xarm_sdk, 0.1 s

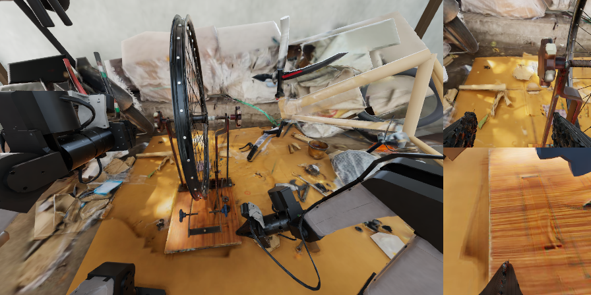R 186 -11 49, -4 89 -46, 100 2 -6, 0. L 262 317 401, 97 15 -19, 16 -99 0, 57. Camera -85 6 556, 85 9 -52, 8 -100 -4
right.set_servo_cartesian([186.4, -11.4, 49.3, -172.1, -62.3, 83.9])
right.set_gripper_position(0)
left.set_servo_cartesian([262.1, 317.4, 400.7, 179.2, -79.3, 9.8])
left.set_gripper_position(514)

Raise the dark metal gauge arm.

right.set_servo_cartesian([173.8, 21.5, 71.4, -179.1, -71.8, 94.3])
left.set_servo_cartesian([262.2, 317.4, 400.5, 179.6, -79.2, 9.3])
left.set_gripper_position(510)
